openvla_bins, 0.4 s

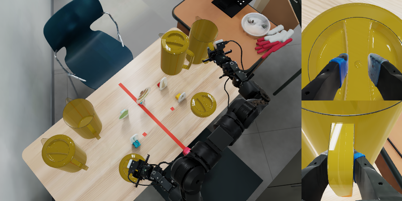R 314 -282 1403, -36 -63 69, 92 -36 16, 7. L -93 343 1339, -64 2 77, 38 -86 33, 20. Camera 1415, 0 -36 -93

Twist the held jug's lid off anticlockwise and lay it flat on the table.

127 128 128 128 128 129 176 128 127 128 128 128 128 120
